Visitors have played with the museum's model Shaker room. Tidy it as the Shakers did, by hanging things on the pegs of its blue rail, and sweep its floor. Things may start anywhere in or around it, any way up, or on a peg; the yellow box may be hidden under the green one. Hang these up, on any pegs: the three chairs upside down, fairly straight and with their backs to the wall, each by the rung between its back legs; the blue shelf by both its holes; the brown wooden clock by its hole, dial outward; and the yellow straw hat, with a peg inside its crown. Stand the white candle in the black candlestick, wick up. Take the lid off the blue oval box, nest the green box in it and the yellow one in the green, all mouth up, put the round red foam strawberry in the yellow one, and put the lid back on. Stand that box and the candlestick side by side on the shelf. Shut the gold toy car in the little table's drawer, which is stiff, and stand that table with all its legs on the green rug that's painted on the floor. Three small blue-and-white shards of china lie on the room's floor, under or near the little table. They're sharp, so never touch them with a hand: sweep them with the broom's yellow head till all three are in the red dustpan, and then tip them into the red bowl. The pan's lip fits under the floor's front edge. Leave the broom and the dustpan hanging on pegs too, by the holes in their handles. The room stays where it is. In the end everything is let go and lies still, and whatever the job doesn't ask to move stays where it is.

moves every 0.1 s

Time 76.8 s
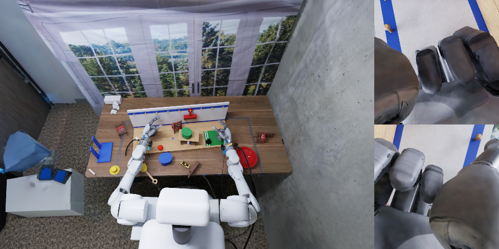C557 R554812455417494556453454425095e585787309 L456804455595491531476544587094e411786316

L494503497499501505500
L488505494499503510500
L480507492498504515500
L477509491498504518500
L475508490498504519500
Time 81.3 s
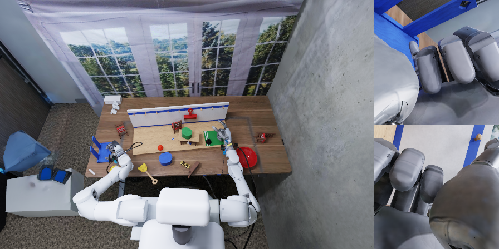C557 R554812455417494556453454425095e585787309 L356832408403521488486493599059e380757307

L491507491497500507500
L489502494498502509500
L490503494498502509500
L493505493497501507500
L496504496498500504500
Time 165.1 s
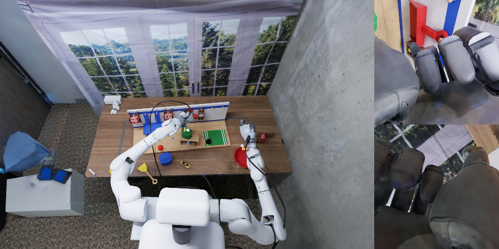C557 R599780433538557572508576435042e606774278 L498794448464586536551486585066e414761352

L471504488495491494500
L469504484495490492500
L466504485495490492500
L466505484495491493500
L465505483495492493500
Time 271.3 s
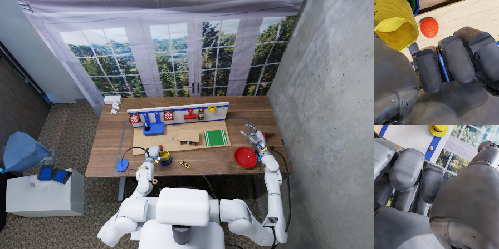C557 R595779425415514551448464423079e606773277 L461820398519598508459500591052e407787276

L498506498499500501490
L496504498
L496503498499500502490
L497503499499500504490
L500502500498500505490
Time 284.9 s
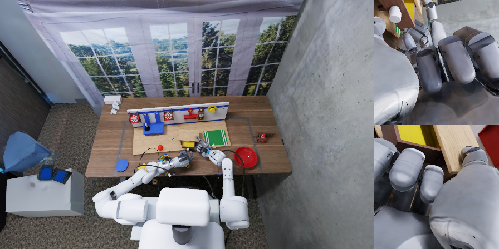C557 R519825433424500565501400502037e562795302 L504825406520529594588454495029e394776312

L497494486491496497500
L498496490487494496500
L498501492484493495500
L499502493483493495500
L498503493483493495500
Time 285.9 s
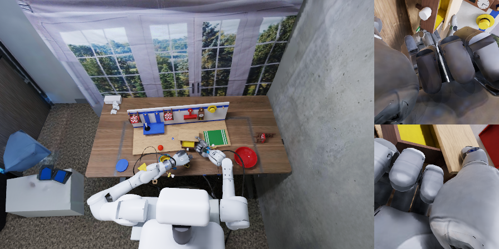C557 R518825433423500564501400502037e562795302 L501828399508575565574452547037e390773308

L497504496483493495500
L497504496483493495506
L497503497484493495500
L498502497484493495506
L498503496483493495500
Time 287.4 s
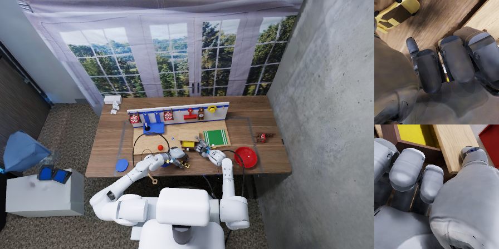C557 R518825433423500564501400502037e562795302 L497836392518598491543501590047e393775310

L500499502
L500498502
L500498502
L500498502
L500498501
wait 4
L502509501
L504519502
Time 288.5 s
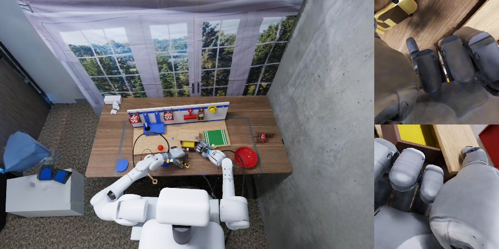C557 R518825433423500564501400502037e562795302 L497837393518598491543501590047e394776311

L505522500
L505518498
L505509498500500500481
L506504497500500500481
L505501498500500499464
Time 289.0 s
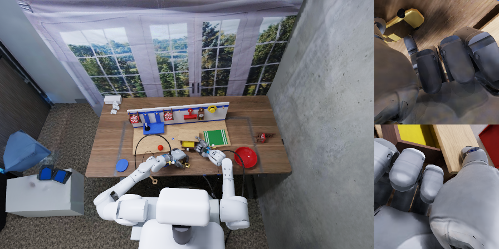C557 R518825433423500564501400502037e562795302 L499843393518598491543501590028e397778311

L503501498500500499472
L501501499500500500476
L500501499500500500476
L500501499500500500476
L500493499
L500485499
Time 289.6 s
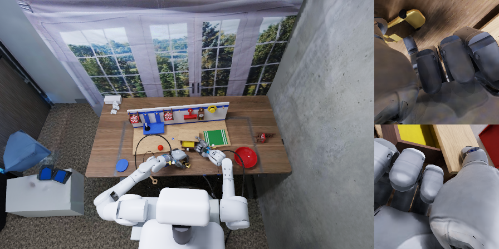C557 R518825433423500564501400502037e562795302 L500841392518598490543501590026e396778310

L499479500
L499477501
L499486500
L499495500
L498501499
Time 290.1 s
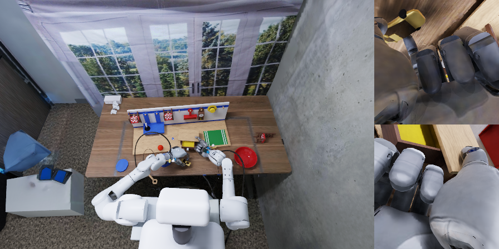C557 R518825433423500564501400502037e562795302 L500834392519598491543500590026e395776310

hold
hold
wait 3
L501488505500497500490
L503477510500494500490
L506464517501492499490
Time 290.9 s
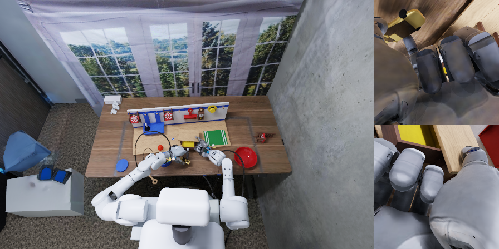C557 R518825433423500564501400502037e562795302 L500829395518598491537502593026e396777311

L508459521501491499490
L508459531501489498490
L509462538501487497490
L509473535501488498490
L510483526501492498490
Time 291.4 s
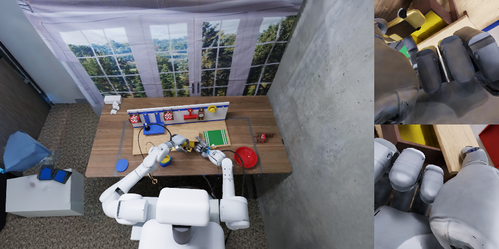C557 R518825433423500564501400502037e562795302 L502814410521598496517501599026e403781317

L509491519500495498490
L506494516500495499490
L505494513500496499490
L505496508
L503498507500497500490
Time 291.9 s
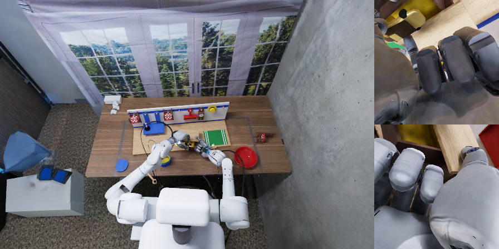C557 R518825433423500564501400502037e562795302 L504812416523597497510501600026e408783321

L502500507500496500490
L505500506499497499490
L504500507499497500490
L503499508500496500490
L504499506
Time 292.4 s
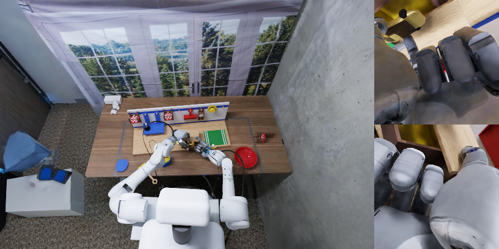C557 R518825433423500564501400502037e562795302 L504812420523597497503502600026e411784323

L504500502
L502500501
L501499501
L502499501
L502499501
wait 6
L500503500500500499490
L499506501
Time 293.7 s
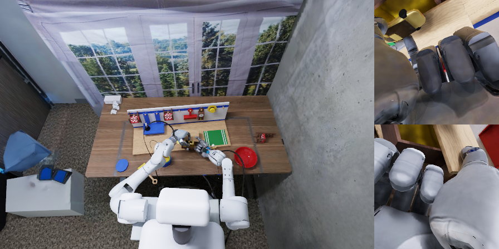C557 R518825433423500564501400502037e562795302 L505812420524597498503502600026e412784323

L498509500499499498490
L498506500
L499506500
L500507500
L499509500499500499490
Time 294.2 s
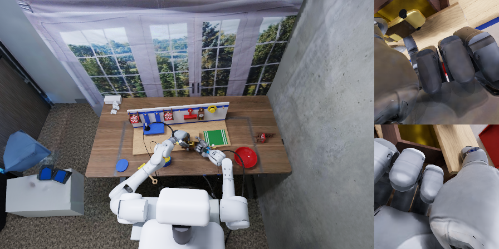C557 R518825433423500564501400502037e562795302 L505816421525597497502502600026e412785322

L500506499
L499505499
L500506500
L499509499
L500506499
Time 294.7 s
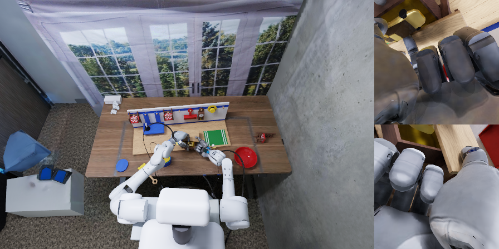C557 R518825433423500564501400502037e562795302 L505819421526597497502503600026e412785321

L500503498
hold
hold
hold
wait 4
L500500500500500500514
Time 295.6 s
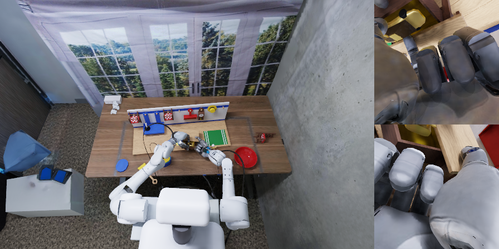C557 R518825433423500564501400502037e562795302 L505819420526597497502503600026e412785321

L500500500500500500514
L500500500500500500511
hold
hold
hold
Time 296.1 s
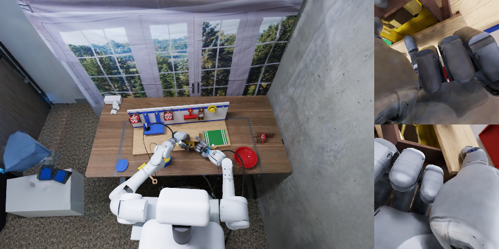C557 R518825433423500564501400502037e562795302 L505819420526597497502503600034e412785321

hold
L498500501500500500505
L497500501500500500505
L494490501
L492480501
L492476502503502502500
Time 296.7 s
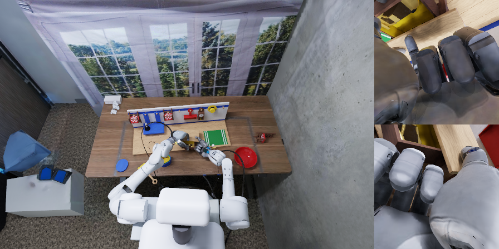C557 R518825433423500564501400502037e562795302 L503814420526597496503503600038e411784321

L493478503505504504500
L496489499508508507500
L497496498511511509500
L498503495511513510500
L498505494511513510500
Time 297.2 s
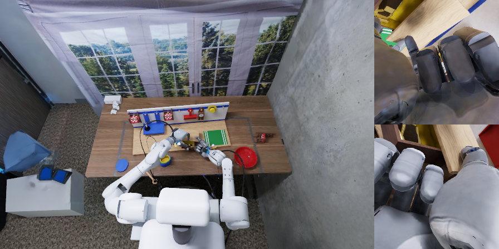C557 R518825433423500564501400502037e562795302 L502810419514598510521487597038e404780322

L498505494511512510500
L498506493511512510500
L499506493511512510500
L499506493511512510500
L499505493511513510500
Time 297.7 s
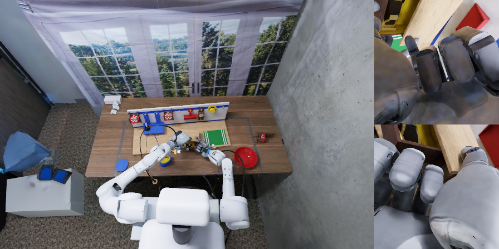C557 R518825433423500564501400502037e562795302 L502812416502596529545473585038e398775322

L499505493511513510500
L498506493511512510500
L498506492510513510500
L499506492510513510500
L498505495511512510500
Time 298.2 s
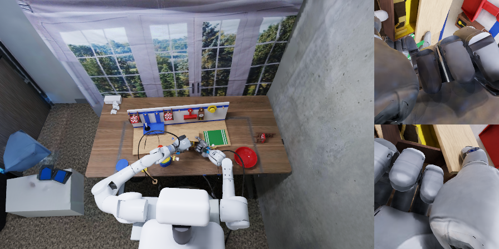C557 R518825433423500564501400502037e562795302 L502815412496587548568467565038e393770323

L499505494510513509500
L499505493510513509500
L497505495510513510500
L498505494510513510500
L498505495510513510500
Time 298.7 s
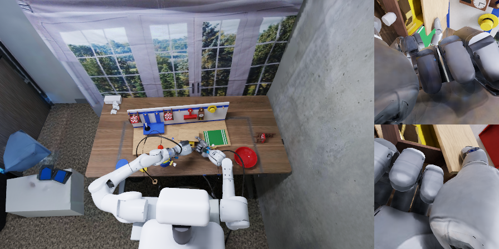C557 R518825433423500564501400502037e562795302 L502817408496576565586470540038e391765324

L499506495510513510500
L500506496510513510500
L500505496510513510500
L500505498510513510500
L501506499509512510500
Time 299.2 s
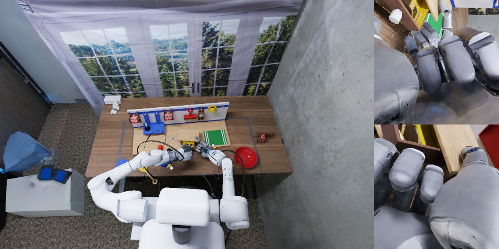C557 R518825433423500564501400502037e562795302 L502820406501562578597481513038e390763327

L502506501509512511500
L504505503510512511500
L505502508508510508500
L504502511505507506500
L502502514503503503500
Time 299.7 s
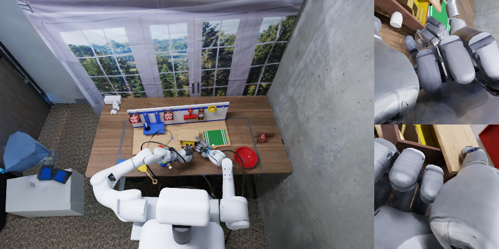C557 R518825433423500564501400502037e562795302 L503823409507552585600496495038e393762332

L502502511
L502503509
L502502508
L502501507
L501503504500500500477
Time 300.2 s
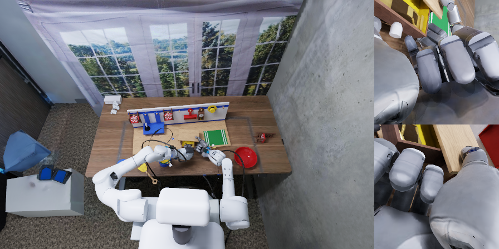C557 R518825433423500564501400502037e562795302 L503825413507551586600496495032e395763334

L501506501500500500477
L501505500500500500493
L501503500500500500484
L501501500500500500483
L500501500500500500490
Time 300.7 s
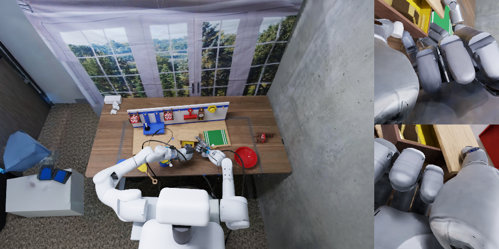C557 R518825433423500564502400502037e562795302 L503826413507551586600496494013e395763334

L500501500500500500490
L500501500500500500490
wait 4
L501500511
L501500522
L500500517
L500500515
L500500517
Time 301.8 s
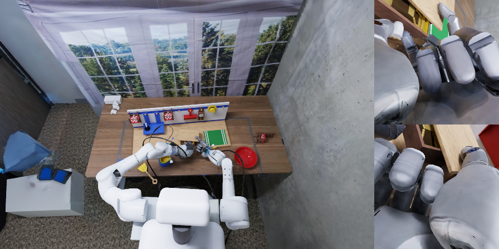C557 R518825433424500564501400502037e562795302 L504826420507551585600495494013e398763338

L500500518
L500500511
L500500509
L500500509
L500500509
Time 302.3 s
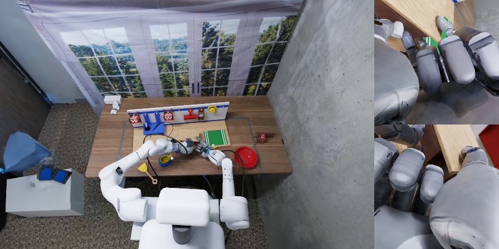C557 R518825433424500564501400502037e562795302 L505826425507551585600495494013e401763341

L500500508
L500500508
L500501508
L500501508
R498500499 L498500506
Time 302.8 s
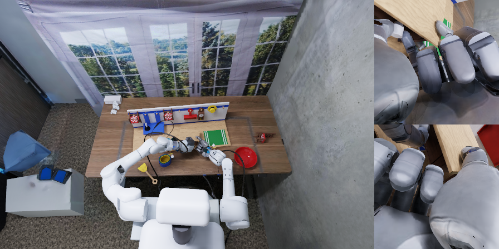C557 R520825433424500565501400502037e562795302 L506826428508552585600495493012e403763342

R496500498 L496500505
R496500497 L496500505
R496500498 L496500504
R496500498 L496500504
R496500498 L496500504
R496500497 L496500505
R496500497 L496500505
R496500498 L496500504501499501522
R495500498 L496500504501499501522
R496500498 L496500504501499500515
R498500499 L498500502
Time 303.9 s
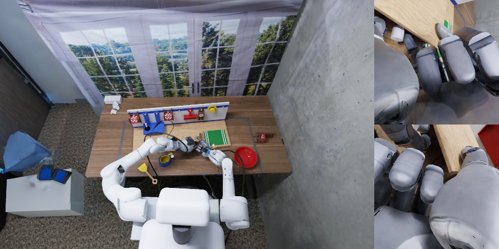C557 R519825433424500565501400502037e562795302 L505826428508551585600495494029e403763342

R498500499 L498499502
R498500499 L498499502
R498500499 L498499502
R498500499 L498496493
R498500499 L497493483
L498487481500496501500
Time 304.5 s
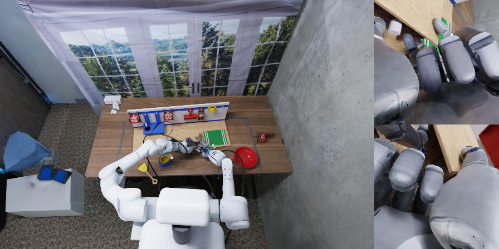C557 R518825433423500564502400502037e562795302 L504824425506551586600496496029e401763340

L497483483500492503500
L499478491502487503500
L500478497502484503500
L501478499501483501500
L501475501501483500500
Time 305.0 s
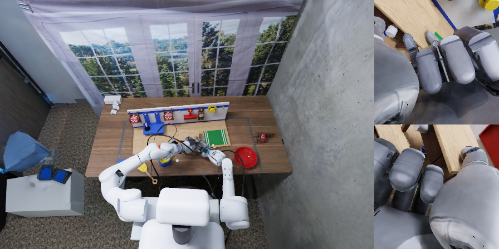C557 R518825433423500564502400502037e562795302 L501815423479549584597501524029e401766338

R501490500 L496473503501482499500
R502481501501500500490e491500502 L494471503500482497500
R515478504502501501490e496500503 L489469502499484494500
R529481507503502501490 L485467502499485493500
R527489507 L487477502499489495500
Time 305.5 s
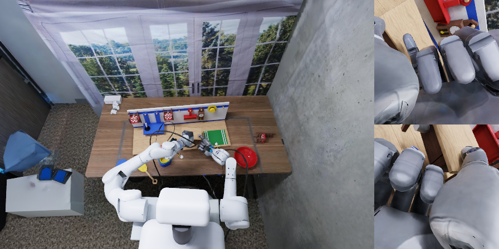C557 R524819433424499565502400500037e562795302 L494801424458553574585497552029e404769338

R528493506501502500490 L487480500499492495500
R531492505500503501490 L482478498499492493500
R541494507499504499490 L476474501499490493500
R527496505 L482484501500493496500
R527498506500503500490 L482484500500495495500
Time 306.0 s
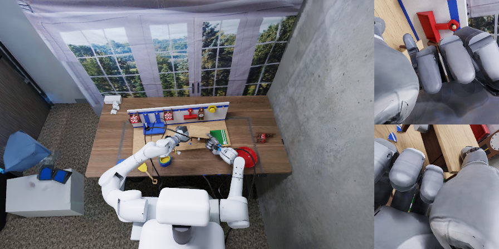C557 R538817435426499568502400501037e567794303 L486792424454559566577490563029e400768335

R531499505500503500490 L475482496499494493500
R540501506500504499490 L468476499501492492500
R528499505500503499490 L478485499501495495500
R527500505500503500490e517496500 L478488497501496496500
R531501505501503501490e521495499 L473485495501495494500
